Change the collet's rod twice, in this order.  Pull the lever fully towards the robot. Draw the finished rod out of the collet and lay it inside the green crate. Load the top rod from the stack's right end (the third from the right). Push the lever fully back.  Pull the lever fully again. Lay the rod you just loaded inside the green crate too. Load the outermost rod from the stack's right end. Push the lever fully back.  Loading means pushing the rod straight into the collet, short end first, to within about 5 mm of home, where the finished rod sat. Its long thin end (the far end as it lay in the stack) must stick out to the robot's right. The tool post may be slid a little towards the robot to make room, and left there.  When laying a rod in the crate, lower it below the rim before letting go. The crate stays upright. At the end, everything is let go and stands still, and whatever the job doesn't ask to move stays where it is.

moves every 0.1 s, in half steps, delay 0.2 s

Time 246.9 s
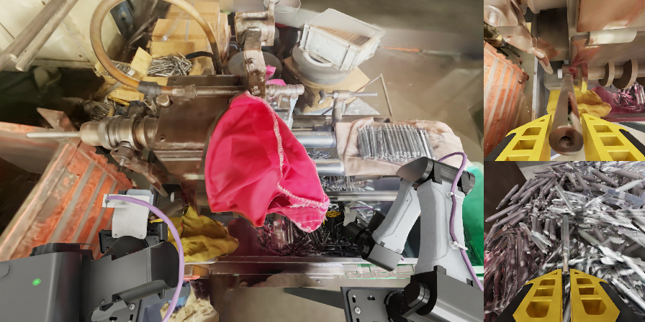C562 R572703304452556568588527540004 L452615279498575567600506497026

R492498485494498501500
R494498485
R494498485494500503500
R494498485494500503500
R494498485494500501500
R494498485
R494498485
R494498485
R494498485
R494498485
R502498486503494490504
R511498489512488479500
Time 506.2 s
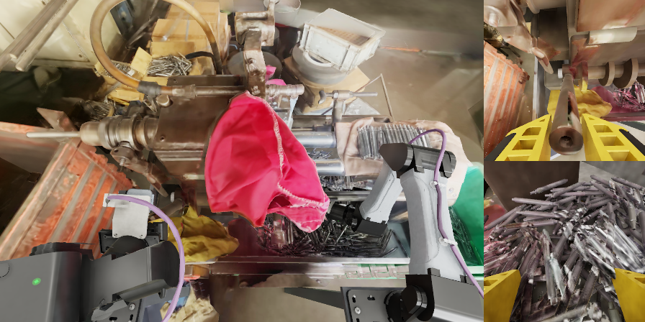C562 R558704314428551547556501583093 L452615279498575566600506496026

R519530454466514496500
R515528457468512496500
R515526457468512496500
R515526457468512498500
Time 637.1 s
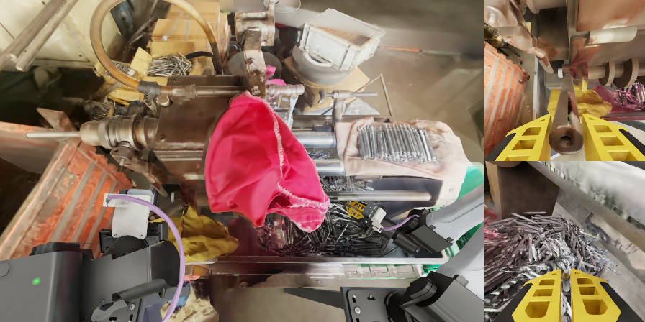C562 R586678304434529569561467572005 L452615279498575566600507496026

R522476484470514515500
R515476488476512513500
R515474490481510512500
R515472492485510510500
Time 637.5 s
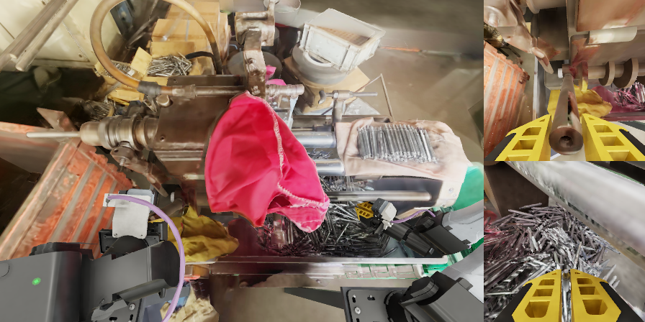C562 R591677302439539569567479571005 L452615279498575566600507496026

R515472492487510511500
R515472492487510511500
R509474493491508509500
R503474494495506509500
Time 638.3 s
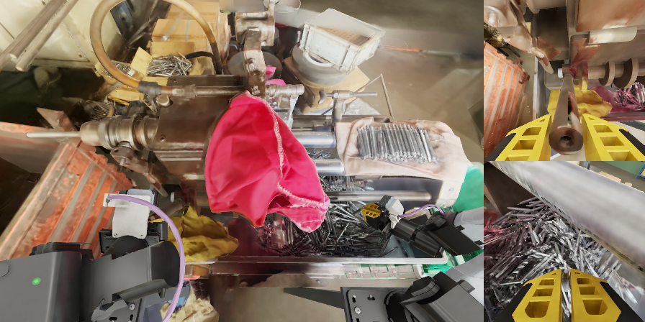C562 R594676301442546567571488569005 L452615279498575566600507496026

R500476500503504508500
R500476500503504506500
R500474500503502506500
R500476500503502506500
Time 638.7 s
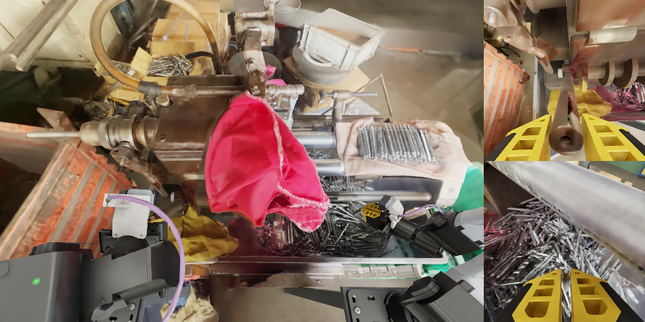C562 R594676301442546567571489569005 L452615279498575566600507496026

R504474502506502505500
R504474504506502505500
R504474504506502505500
R504474504505502507500
R521470496493510505500
R537464490479518506500
R554456484469526505500
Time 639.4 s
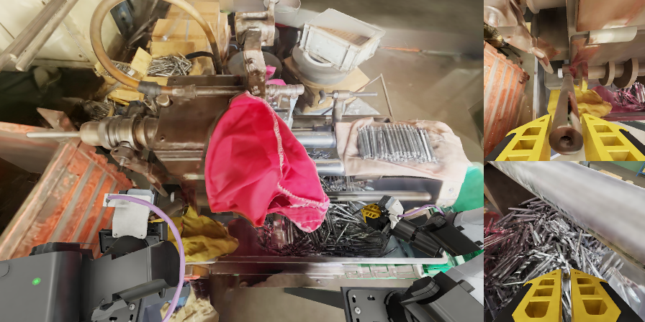C562 R594676300442547567572491569005 L452615279498575566600507496026

R559452480465528506500
R555454474461530508500
R550456467459532509500
R548454463459534509500
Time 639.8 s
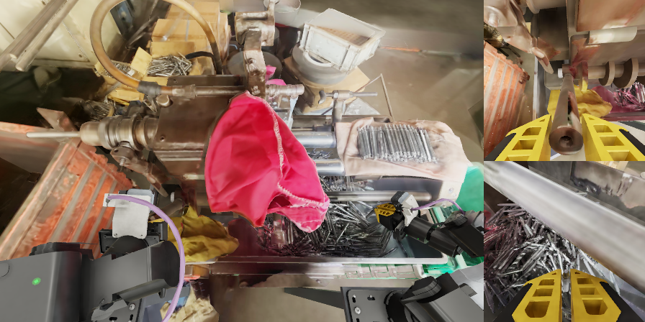C562 R605671299453559566580497560005 L452615279498575566600507496026

R547452459459536509500
R545450455459538509500
R546448453459540508500
R544446449461544506500
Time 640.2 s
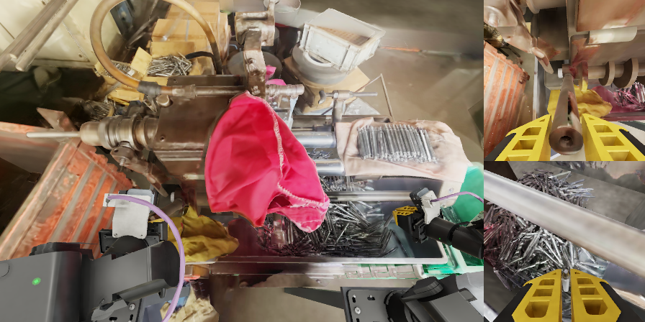C562 R614665294465572560590506544005 L452615279498575566600507496026

R542444446461546506500
R535452439461550510500
R526462432458552513500
R524458428460554512500
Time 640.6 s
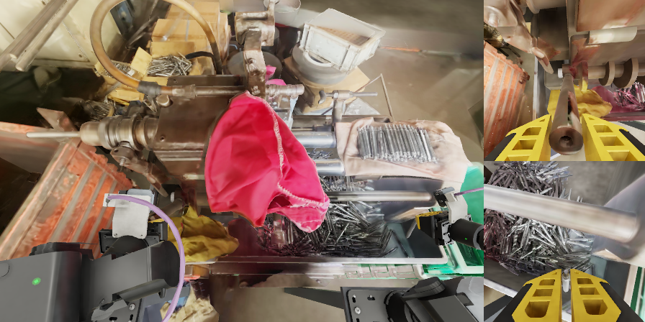C562 R624657288480583551597510521005 L452615279498575566600507496026

R530446429461556506500
R542434434468552500500
R549430439470548499500
R557432440472544499500
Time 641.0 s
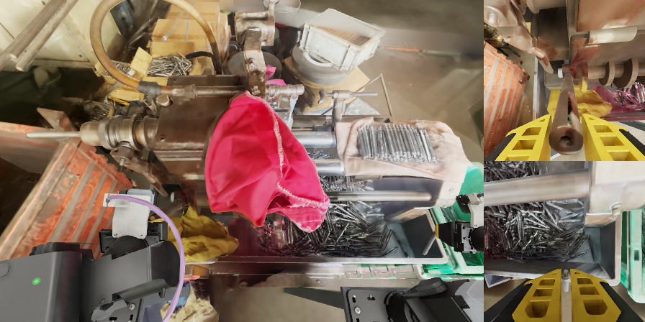C562 R629651279491592539599513492005 L452615279498575566600507496026

R563428443474542497500
R579434458475520491500
R592440472473498489500
R603448481471478489500
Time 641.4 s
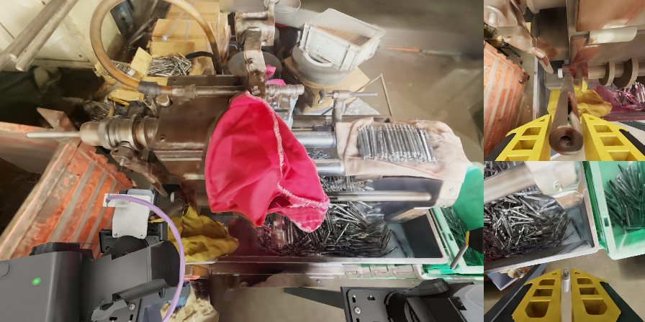C562 R638643272499596528596508473005 L452615279498575566600507496026

R599462481469468492500
R593504498462460494500
R597534517457456491500
R600562539453454489500
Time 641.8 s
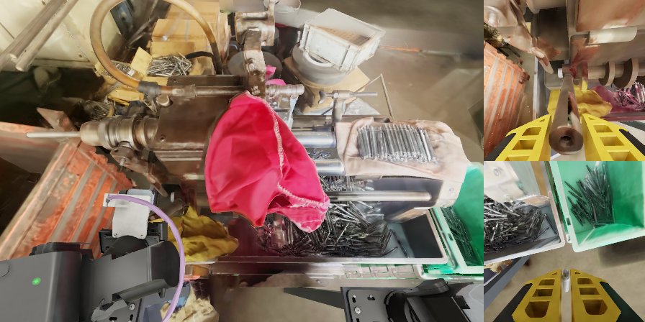C562 R659636271508599514598495479005 L452615279498575566600507496026

R600572555451452485500
R598576561452452483500
R598578561452454479500
R588582562452456477500
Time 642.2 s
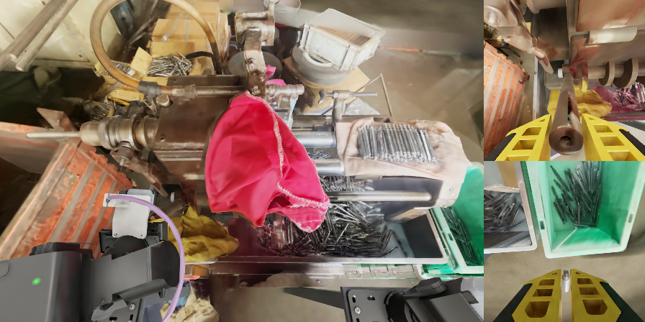C562 R675649281513599495599487503005 L452615279498575566600507496026

R578588563450456476500
R554556538464468482500
R537520514477480487500
R523490491487490492500
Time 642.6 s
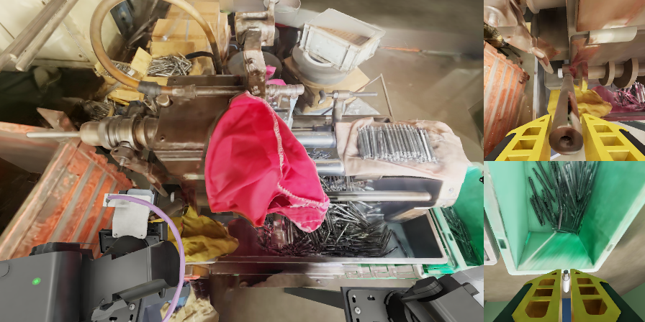C562 R685666293525594479594481527005 L452615279498575566600507496026

R527480489493494491500
R523482491495496493500
R523482492497496494500
R523484492496496496500
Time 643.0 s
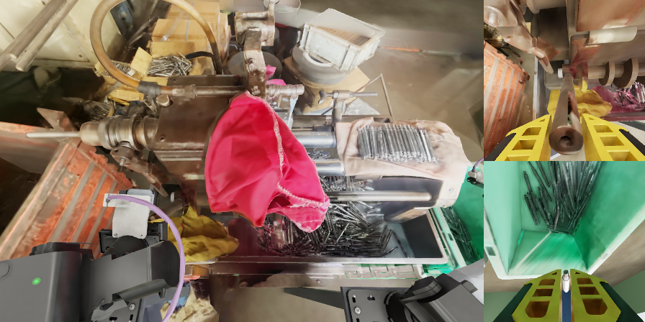C562 R685666293527593476593481530005 L452615279498575566600507496026

R521484494496496496500
R521484494496496496500
R521484494496496496500
R521484494498496496500
R521484494
R521484494
R519486494
R521484494
R519486496
R518486498
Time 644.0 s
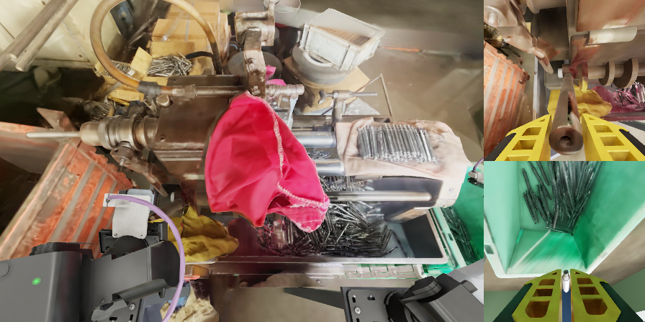C562 R686666293527593475593481531005 L452615279498575566600507496026

R516486500
R516486500
R516486500
R516486500
R516486500
R516486500
R514488500
R508492499
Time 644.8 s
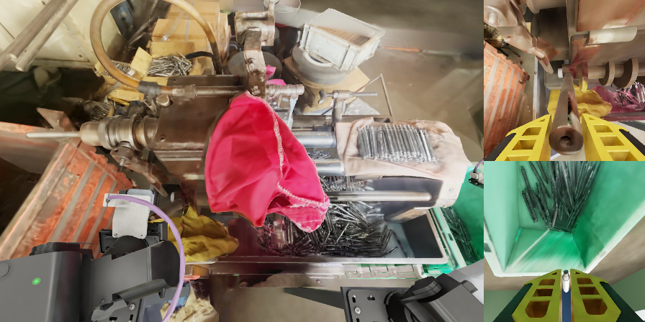C562 R687665292528593475593480532005 L452615279498575566600507496026

R506494501
R504494500
R504494500
R504494500
R504494500
R504494500
R504494500
R504494502
R502494502
R502496502
R502496502
R502496502
R509534507500500496500
R515572512503500494500
R513614511
R499650506
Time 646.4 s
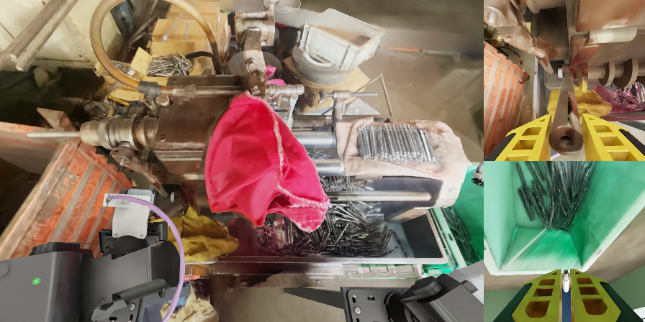C562 R689665293530592475592478532005 L452615279498575566600507496026

R490662499
R492656501
R497646506
R501640508
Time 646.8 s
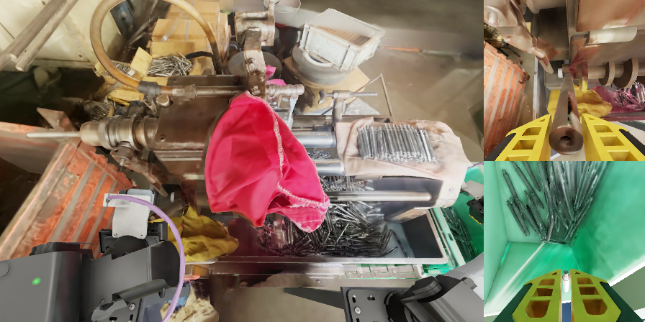C562 R689689293530592475592479532005 L452615279498575566600507496026

R492622503500500502500
R479610494495500506500
R475588491495500508500
R473576491495500508500
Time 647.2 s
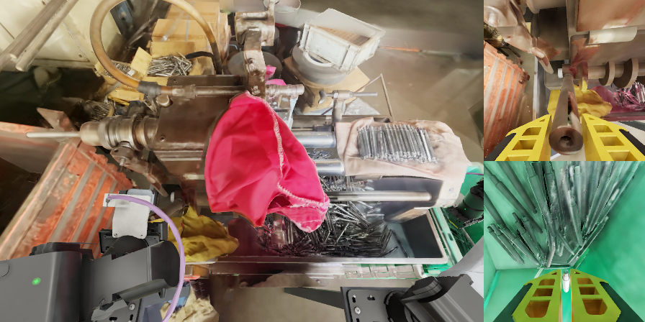C562 R691707294532592476592476532005 L452615279498575566600507496026

R471554489495500509500
R469538487493500509500
R465532486495500509500
R467534486495500508500
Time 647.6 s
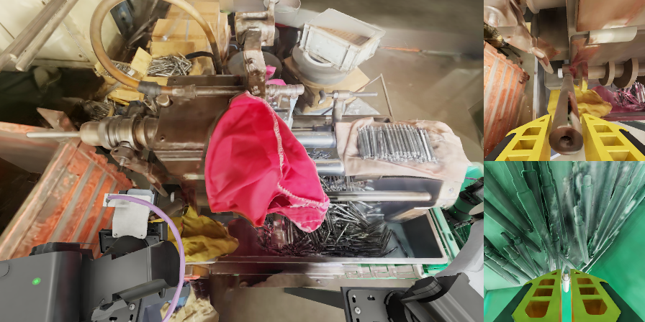C562 R692714294533592477592475532005 L452615279498575566600507496026

R467534486495500508500
R467534486495500508500
R467534486495500508500
R467534486495502508500
R470532485495502508500
R475524487497502506500
R485512494
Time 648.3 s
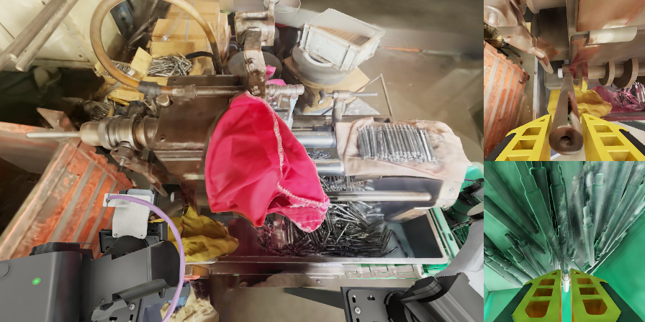C562 R690716293531592475592477532005 L452615279498575566600507496026

R488508497
R492504499
R492504499
R492504499
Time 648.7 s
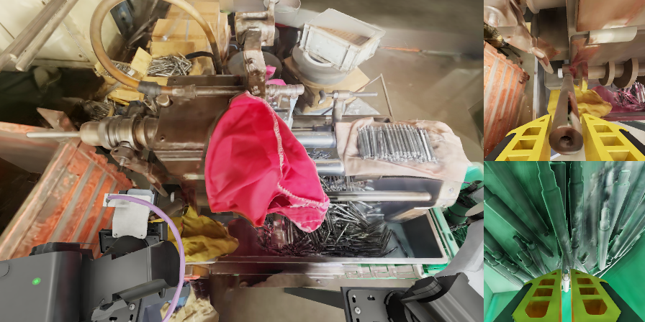C562 R689717292530592475592478532005 L452615279498575566600507496026

R492504499
R492504499
R492504499
R492504499
R492504499
R492504499
R492504499
R492504499500502502514
R492504499500502502512
R492504499500502502508
R492504499
R492504499
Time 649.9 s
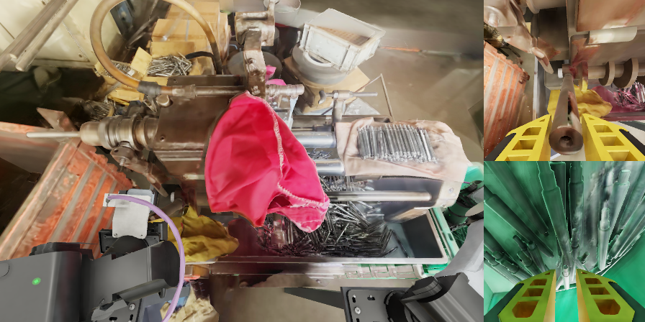C562 R689717292530592475592478532017 L452615279498575566600507496026

R492504499
R509458511502500498500
R526412523504500496500
R527380525
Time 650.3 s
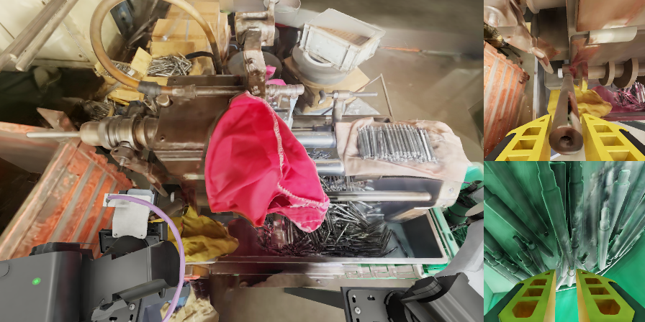C562 R688718292530592475592479532017 L452615279498575566600507496026

R540350535507500491500
R539326532507500491500
R524322523505500494500
R509326513
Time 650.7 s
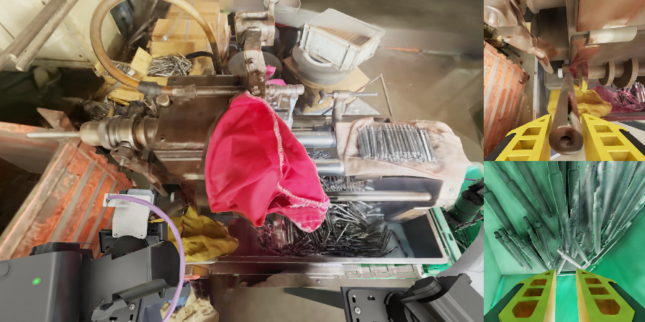C562 R689707292529592474592480532017 L452615279498575566600507496026

R501328508
R497330506
R495330506
R494374503
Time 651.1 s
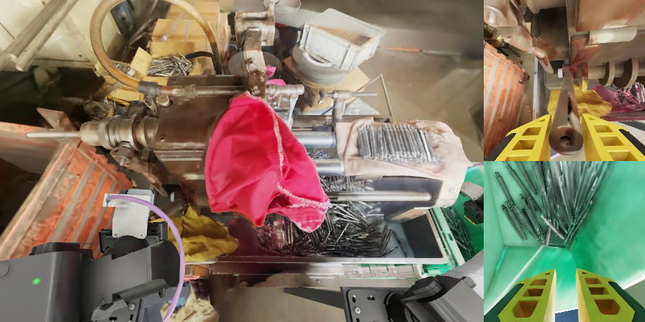C562 R692681294531592475592477532017 L452615279498575566600507496026

R492420501
R482484496
R477524491495500508500
R484520496497500506500
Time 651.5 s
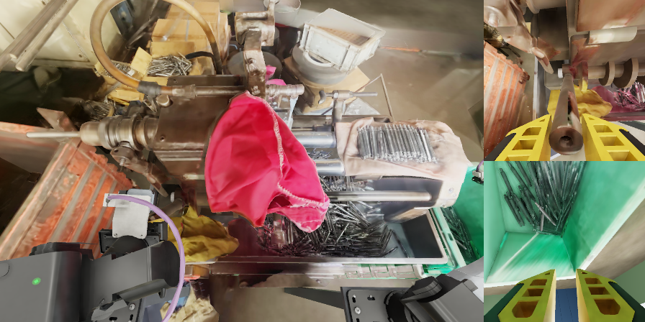C562 R692669294532592476592477532017 L452615279498575566600507496026

R495510506
R495508506
R495508506
R495508506
R495508506
R495508506
R496508504
R496508504
R498508502
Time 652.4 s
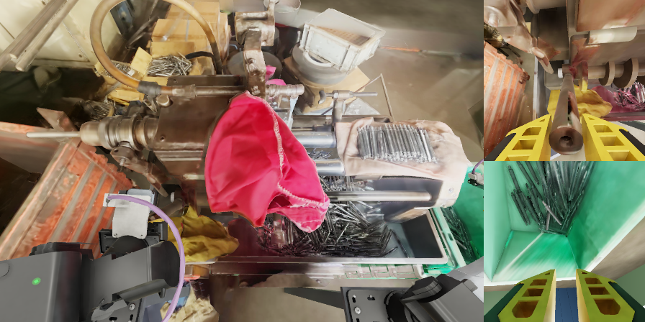C562 R690670294530592475592479532017 L452615279498575566600507496026

R500506500
R500506500
R500504502
R500504502
R500504500
R500504502
R500504502
R500504502
R500504502
R500504502
R483464476511510507500
R465420450523520513500
R439384429534528518500
R444342427545534513500
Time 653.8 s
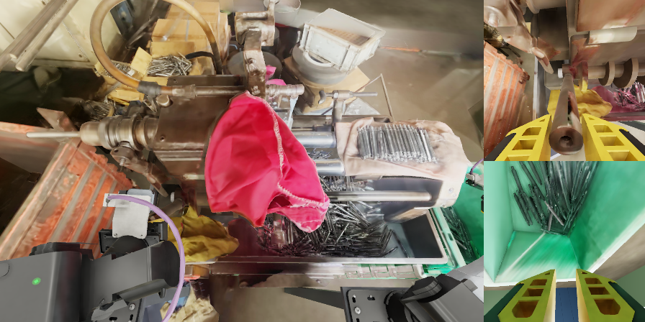C562 R685671291525593473594484531017 L452615279498575566600507496026

R441332437551536510500
R418352445553534512500
R385384449550532518500
R365404449550530522500
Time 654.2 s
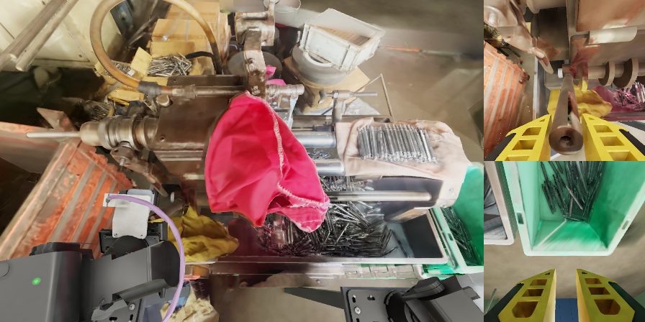C562 R676649277516598486598486510017 L452615279498575566600507496026

R368446475552526518500
R379480503555522514500
R385508523557518510500
R394516534560518507500
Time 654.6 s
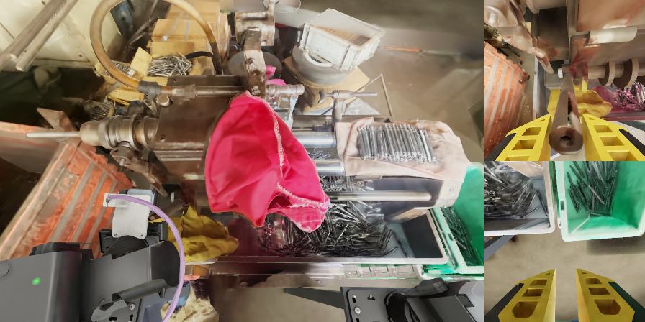C562 R654640267503600503600497493017 L452615279498575566600507496026

R400528549554512504500
R409538558548506503500
R441544564540484498500
R467540565537464494500
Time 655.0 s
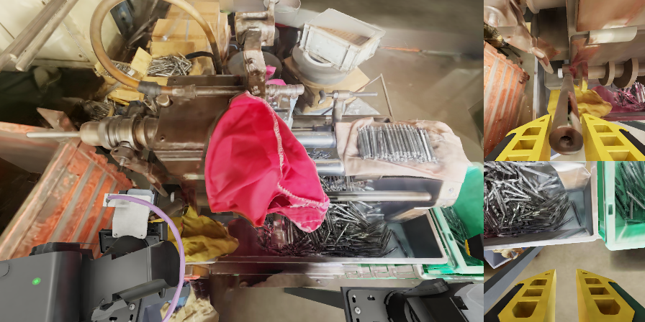C562 R632648268492598519598510486017 L452615279498575566600507496026

R489540563538452488500
R484546555536444488500
R474544549533442490500
R471542547533442490500
